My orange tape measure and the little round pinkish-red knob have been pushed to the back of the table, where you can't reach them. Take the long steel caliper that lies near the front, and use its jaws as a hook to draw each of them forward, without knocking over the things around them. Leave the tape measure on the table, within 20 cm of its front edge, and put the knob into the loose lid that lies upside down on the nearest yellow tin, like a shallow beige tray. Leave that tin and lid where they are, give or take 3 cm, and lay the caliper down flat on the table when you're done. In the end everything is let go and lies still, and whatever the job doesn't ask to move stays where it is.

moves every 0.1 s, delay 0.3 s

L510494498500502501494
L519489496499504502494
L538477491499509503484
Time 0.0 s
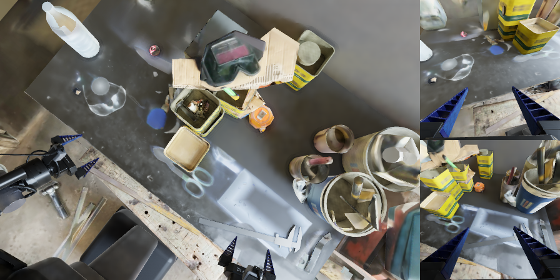C585 R533726192530557576593500463104e497729099 L392759267565557550561500421103e307734186

L550470489499511504487
L558463488500513504479
L559463487499513505485
L559464487499513505479
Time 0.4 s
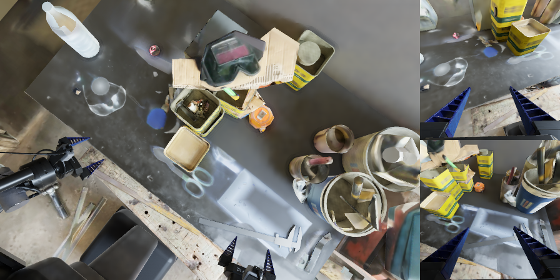C585 R533726192530557576593500463104e497729099 L402753265566561543555500416089e310733199

L559465487499513504486
L560475480499510502483
L561483474500507500489
L557502464502503497492
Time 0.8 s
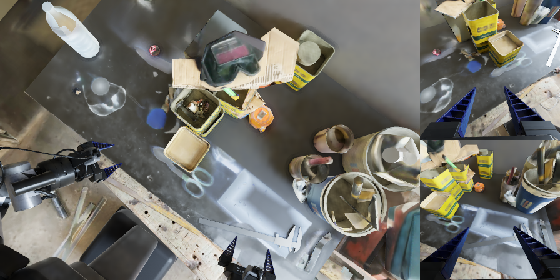C585 R533726192530557576593500463104e497729099 L425739259568567529539500408063e327727229

L552514460503499495500
L547525452502498494500e539523488
L545527452503496492500e536527480
L543531450503497493500
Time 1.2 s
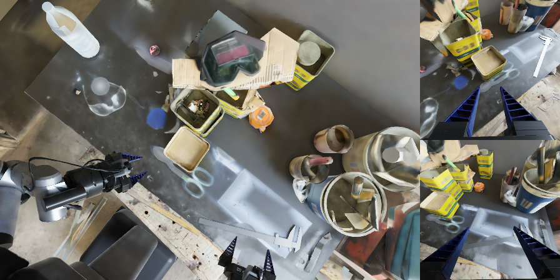C585 R533726192530557576593500463104e497729099 L447734252571566526534501406048e347723240

L542532449503497493500
L542533454502500493500
L543533453502504493500
L543529461502510493500e510514478
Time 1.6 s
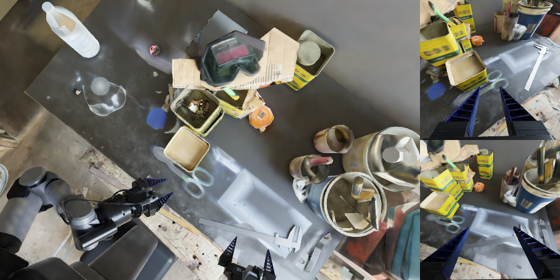C585 R533726192530557576593500463104e497729099 L468746232576554536542501409047e364736231

L543527462501516493500
L539522473501519493500
L536519474501523494500
L535515481502523494500
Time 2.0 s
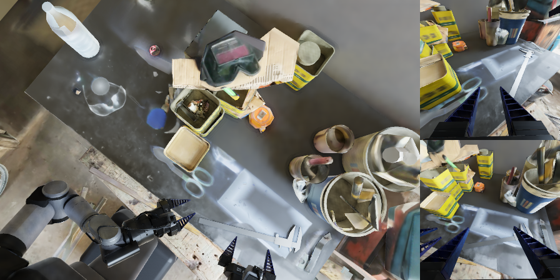C585 R533726192530557576593500463104e497729099 L487756214586543529532499405047e372743221

L535515481502523494500
L532519482502519495500
L528523485502515496500
L524528483501510499500
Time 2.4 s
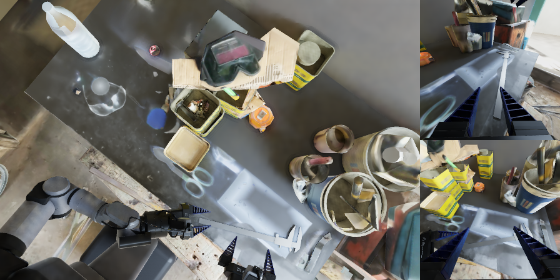C585 R533726192530557576593500463104e497729099 L503763202594533498499498400047e375739224

L521532486502506500500
L515525488501504500495
L509519494501503501495
L505508498
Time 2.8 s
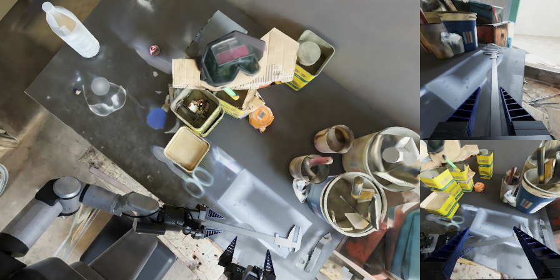C585 R533726192530557576593500463104e497729099 L514772194594529480479500402047e385734225

L502503499
hold
hold
hold
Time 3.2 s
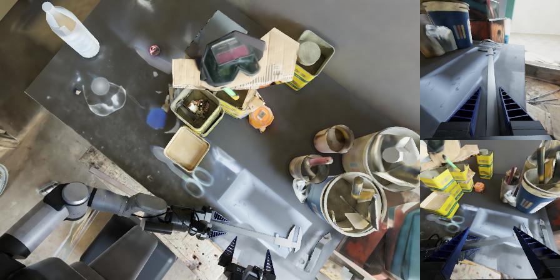C585 R533726192530557576593500463104e497729099 L517778192593530477476500403043e391734222

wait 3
L500501499
L499503498
L499505498
L499505499
L500504501
L500504501
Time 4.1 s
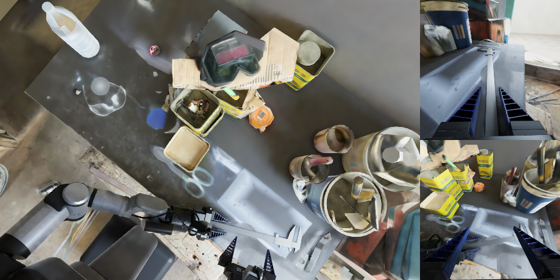C585 R533726192530557576593500463104e497729099 L517779191593530476475500403043e391734221

L499506501
L499506500
L500506501
L500505501
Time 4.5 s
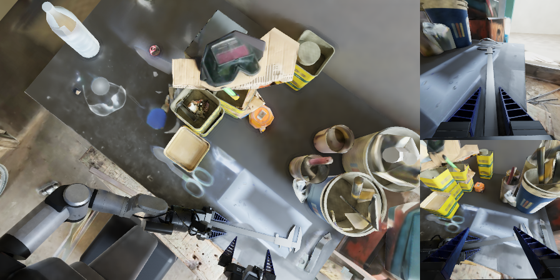C585 R533726192530557576593500463104e497729099 L517781191593530476475500403043e391735220

L499506501
L500500500
L500500500500500500500
hold
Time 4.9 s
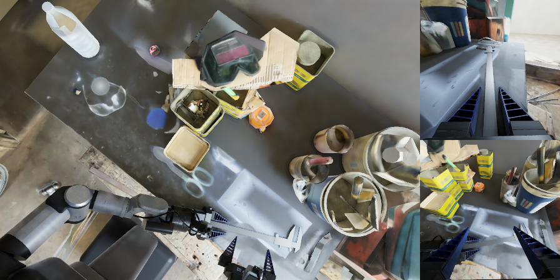C585 R533726192530557576593500463104e497729099 L518782191593529476475500403043e392735219

hold
L500501500500500500460
L500501500500500500460
L500501500500500500472
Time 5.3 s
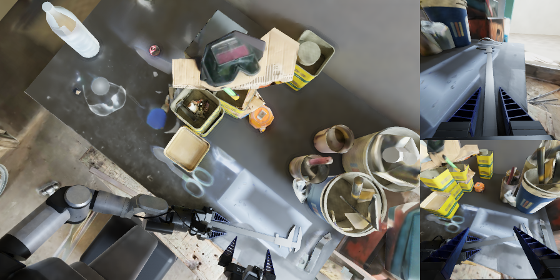C585 R533726192530557576593500463104e497729099 L518782190593529476475500403043e392735219

L499500501500500500481
L499501501500500500481
L499501500500500500481
hold
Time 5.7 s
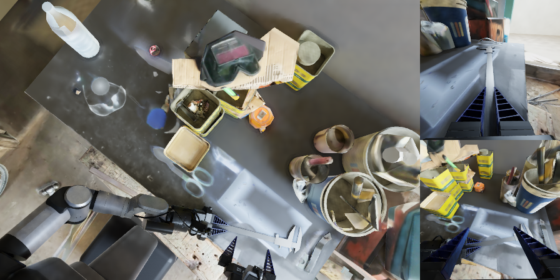C585 R533726192530557576593500463104e497729099 L518782190593528476475500403020e391736219

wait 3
L498490502500499498490
L496480504499499496490
L494464507498498493490
L492454508498498491490
L482449514498493492490
L474449522499487495490
L467449525498483496490
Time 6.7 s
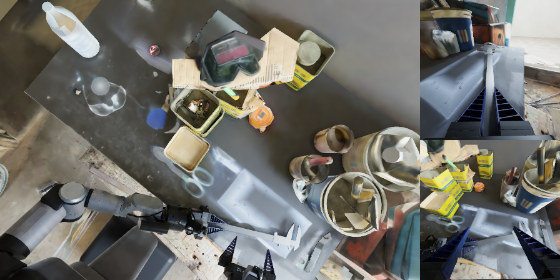C585 R533726192530557576593500463104e497729099 L515774193595524478477501403020e385738221

L465447526499482497490
L464450528499482497490
L465450528499483496490
L463457529500484496490
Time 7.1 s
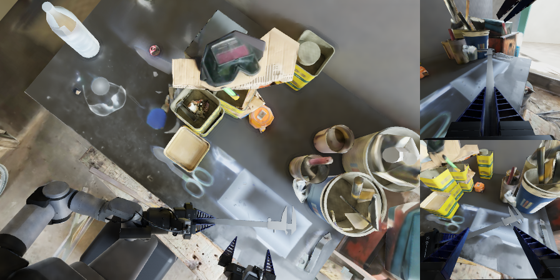C585 R533726192530557576593500463104e497729099 L503758203598520498498501400020e370744219

L461462531501484495490e479511480
L459472534501484494490e473511477
L459478535501485493490
L457484537503486493490
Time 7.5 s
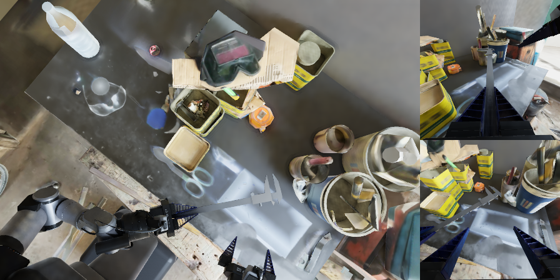C585 R533726192530557576593500463104e497729099 L488742215596518523523502403020e360749213

L457486538503486493490
L457487538503486493490
L457487538503486493490
L456490536503486495490e475500467
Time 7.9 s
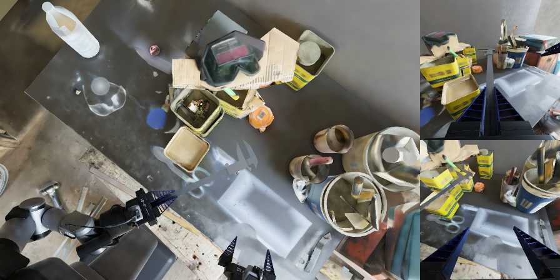C585 R533726192530557576593500463104e497729099 L470735230590509543543502410020e347752203

L455493535503485496490e479499465
L455497535502484496490
L456501533501485498490
L457503532500485499490
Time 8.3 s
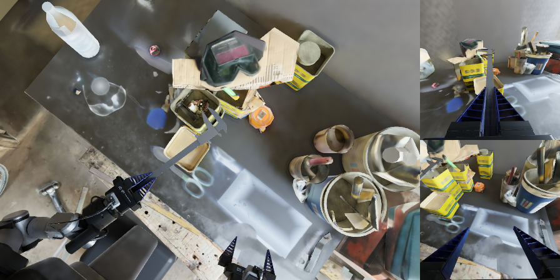C585 R533726192530557576593500463104e497729099 L452733245579501561561501421020e336752192

L457502532501484499490
L457503532501484499490
L457507533501484500490
L465512542498487502490
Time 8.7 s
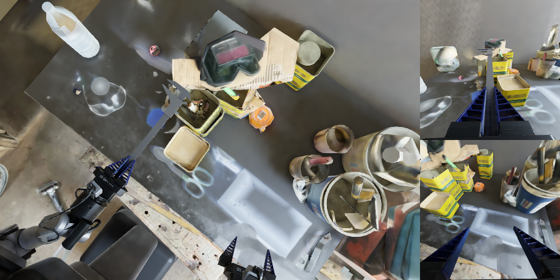C585 R533726192530557576593500463104e497729099 L434735259563500577577501437020e331751181

L474516549494489503490
L492517556493493504490
L507520559492497504490e514500563
L519520554494499504490e523500555
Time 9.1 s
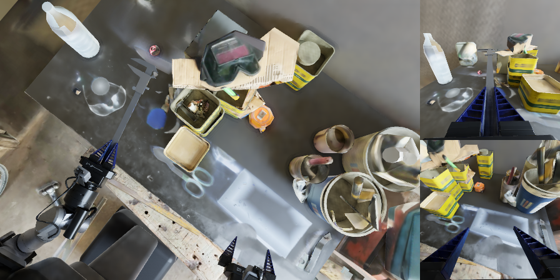C585 R533726192530557576593500463104e497729099 L418741274546505589589500454020e331751179

L526519547496498503490
L535521540497498501490
L537521538498499501490
L535519534498499501490
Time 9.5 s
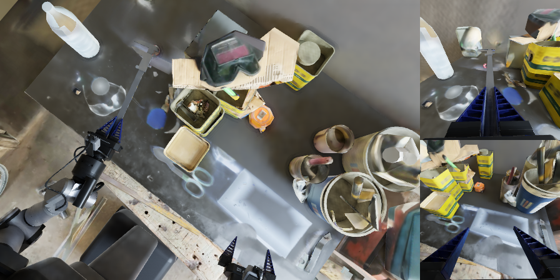C585 R533726192530557576593500463104e497729099 L421752295540519590591501459020e338751198

L532517532
L524510524500499500490
L515505516e514492518
L507498509e504494513
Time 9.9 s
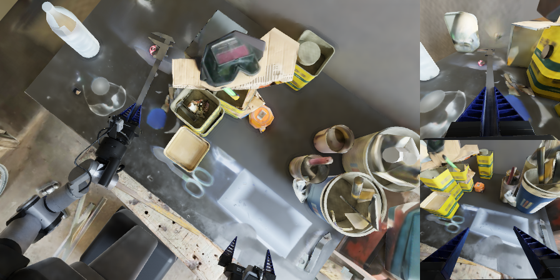C585 R533726192530557576593500463104e497729099 L434763309538524589592501461020e353751208

L504494504
L503493502
L503493502
L503493502
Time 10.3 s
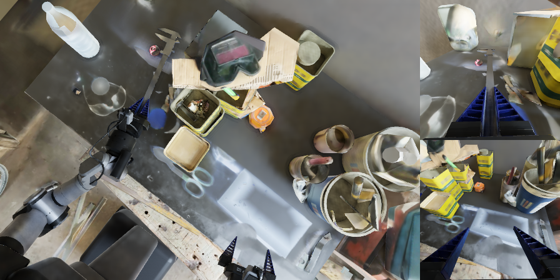C585 R533726192530557576593500463104e497729099 L439767314537525589592501462020e359749213

L503493502
L503493502
L502495501
L501497501
L501498500
L501498500
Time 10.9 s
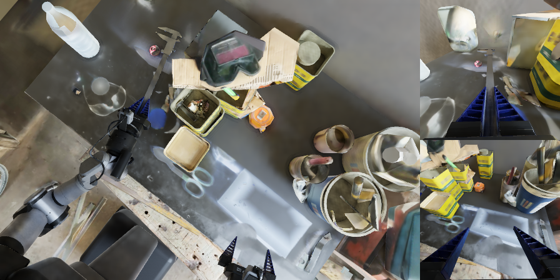C585 R533726192530557576593500463104e497729099 L440766314537524590592501461020e360749214

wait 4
L500506500497500501490
L500514501494499502490
L495518500494498503490
L492518499495497502490
L486511492497496501490
L481506487498495501490e486504493
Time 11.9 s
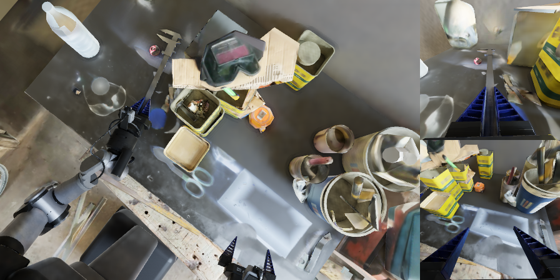C585 R533726192530557576593500463104e497729099 L440769315536529589593500462020e360748215

L479501477500495500490e482506487
L481500468501496500490
L482503460499496500490
L480503459499496500490
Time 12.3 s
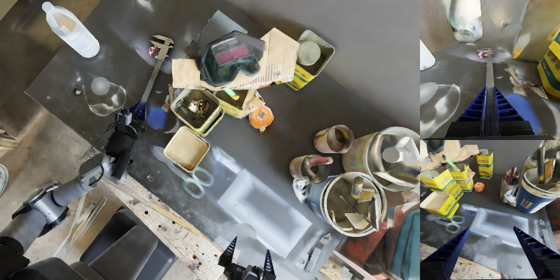C585 R533726192530557576593500463104e497729099 L434772311530533590595500468020e358750212

L478502459499497500490
L476502459499497500490e474503478
L474502460e468499480
L473502461
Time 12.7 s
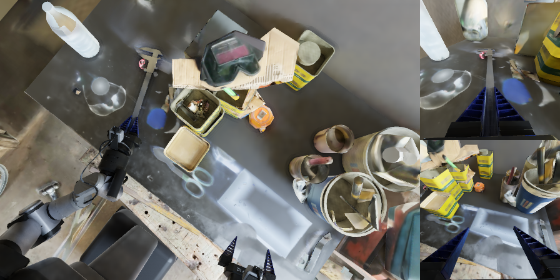C585 R533726192530557576593500463104e497729099 L426772296525532591596501474020e351753201

L472503463
L472503465499501500490
L478502474
L485502482
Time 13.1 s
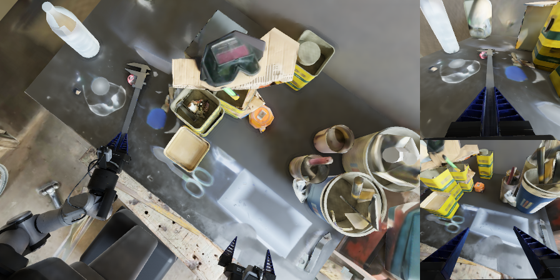C585 R533726192530557576593500463104e497729099 L416772280523532592597500475020e340753192

L493501492
L497502497
L499501499
L499501499
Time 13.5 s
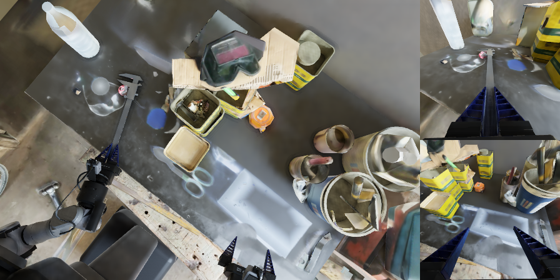C585 R533726192530557576593500463104e497729099 L409772271524533591597500475020e331751184

L499501499
L498502499
L498501500
L499501500
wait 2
L503495502502502500490
L508489505504504499490
L507477503507508497490
L503468500509511496490
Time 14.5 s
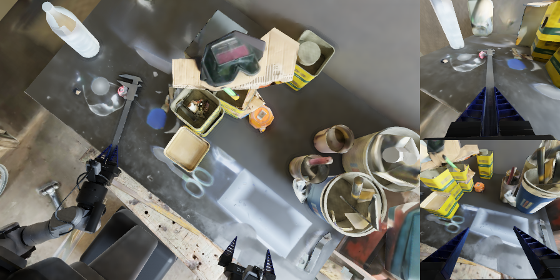C585 R533726192530557576593500463104e497729099 L409772270525532591597500474020e330750184

L496459494511514495490
L493453490512516494490
L494451489512517494490
L495453489511517494490
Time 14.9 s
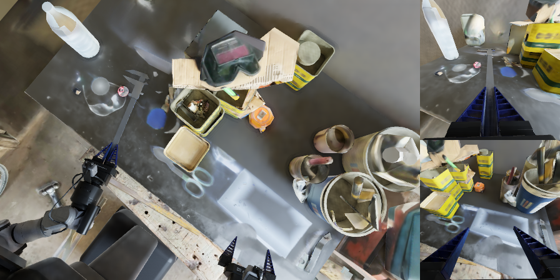C585 R533726192530557576593500463104e497729099 L411762270538521590592499461020e323746187

L509460487509518496490
L522468485506518498490e487483513
L538477483503518498490e500493528
L546482484501517499490
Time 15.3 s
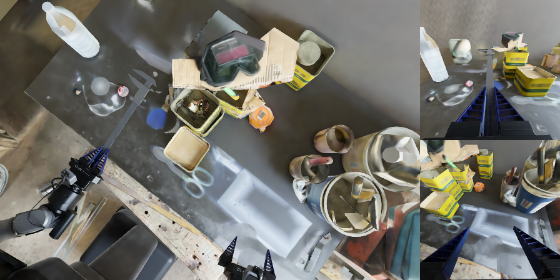C585 R533726192530557576593500463104e497729099 L411742265562503579579499438020e307733189

L553487482500518501490
L553489482500518501490
L554489480500518501490e529499547
L554490479500517501490e534499544
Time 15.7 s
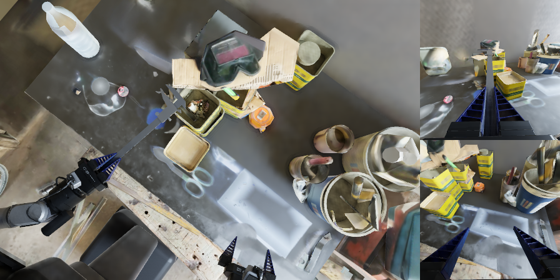C585 R533726192530557576593500463104e497729099 L428734258580500560560500420020e307729202

L553495469500514502490
L551503459499511505490
L546517453497505506490
L542525454498500506490e555541488
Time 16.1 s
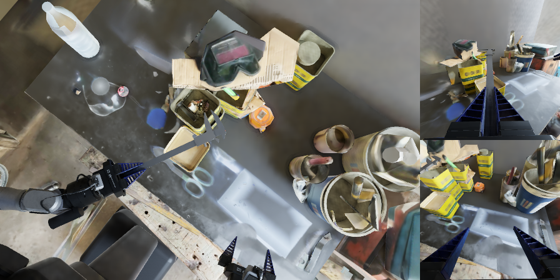C585 R533726192530557576593500463104e497729099 L450731249592502539539500408020e319729221

L537541466497495506490e551548466
L533549481496490505490
L529559491496486506490
L528561492497486506490
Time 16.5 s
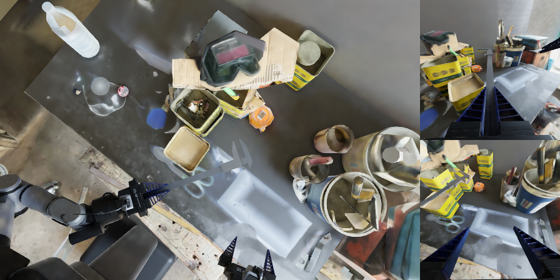C585 R533726192530557576593500463104e497729099 L468739232593510534534501406020e339739223

L526559493497487505490
L524557494497488505490
L516546495498492504490
L509536496498495504490
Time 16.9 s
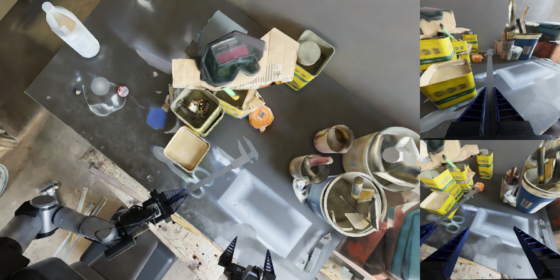C585 R533726192530557576593500463104e497729099 L481760227585517551551500414020e357752205

L504526499499497502490e512497505
L502520499e508496513
L501509501
L500503499
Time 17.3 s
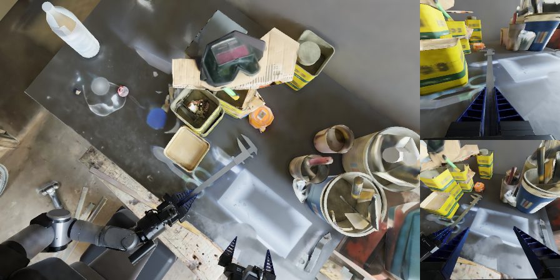C585 R533726192530557576593500463104e497729099 L487776226578523559560500420020e367755195

hold
hold
L500502500
L500505500499500502490
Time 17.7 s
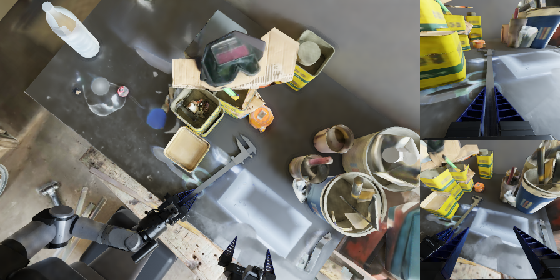C585 R533726192530557576593500463104e497729099 L487780226577523559561500420020e369754198

L500505500499500502518
Re501497496 L500500501500500500518e502498507
Re501497496 L500501501500500500515e502498507
L499504500
L498505500
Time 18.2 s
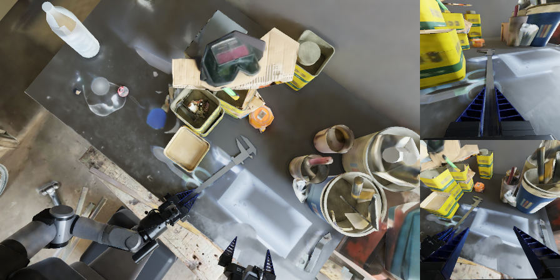C585 R533726192531557576593500463104e497729099 L487780226577524559560501420029e369754198

L498505500
L498505500
R493506506500502500493 L497493500497499503500
R486511512500505500493 L496482500496499504500
R471521523501508499482 L490471505496500503500
R462527531501510499485 L483473509496500505500e492493526
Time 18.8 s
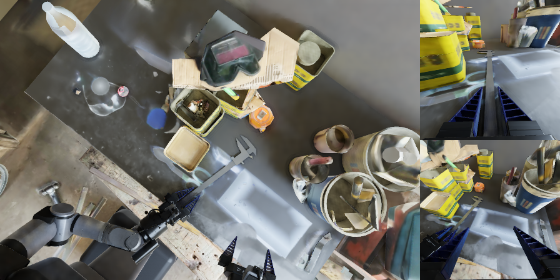C585 R533727192531557576592500462102e497729099 L487780226577524559560501420037e369753200

R452532536501509500477e490518530 L466481518497501503500e473492532
R452532537501510499484e488517538 L454488522498503502500
R450535536500510499477 L439498529497502503500
R450535537501510499484 L436495530498502502500
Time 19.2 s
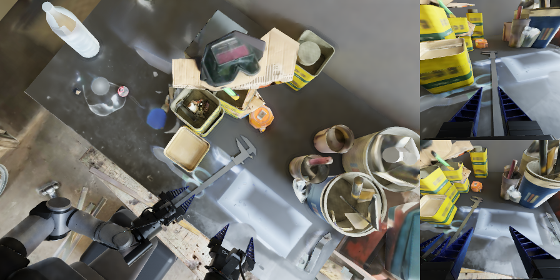C585 R523736201543556571585500448081e493735106 L482769228576532557560501420037e365751206

R455540531504510497483 L434497532498501503500
R458545526506510494490 L435497533497500504500
R463552517507509490493 L437495537497497504500e439462506
R467553512509507488500 L440494540497494504500e447461499
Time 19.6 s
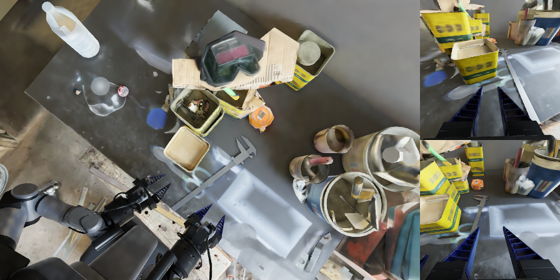C585 R507747214555553564576500434055e485743121 L461766238577534554557501418037e344745217

R474551508506506491500 L448496536497492504500
R478545509503505494500 L457497533498492504500
R486529508501503496500 L471499522498495502500
R491520505499502498500 L480500515498496502500
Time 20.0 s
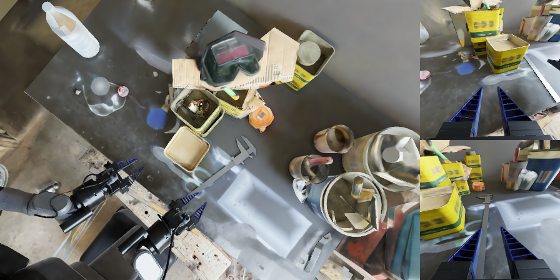C585 R492768222572534561564502423045e468751123 L433763255573541555560501420037e318728222

R497508503e503498510 L489503506498498502500
R498502502e506497507 L495502503
R501498502 L497504500e498503496
L497503501e498504495
